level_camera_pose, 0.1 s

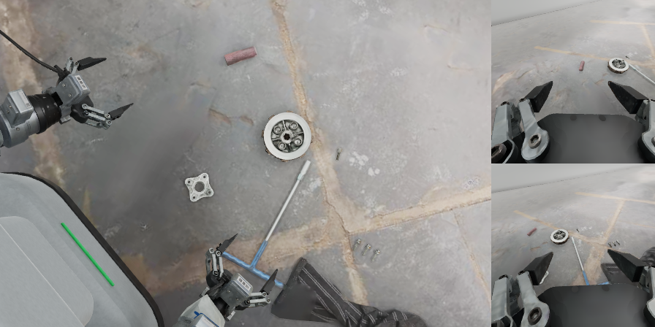R 24 1084 -108, 53 59 61, 74 3 -67, 101. L -243 1072 223, 69 57 44, 53 2 -85, 101. Camera 1309, 0 100 6, 100 0 0
R506771223553559561574503433101 L439768306569557544553502415101

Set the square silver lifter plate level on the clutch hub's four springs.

R505772224551561561576501435097
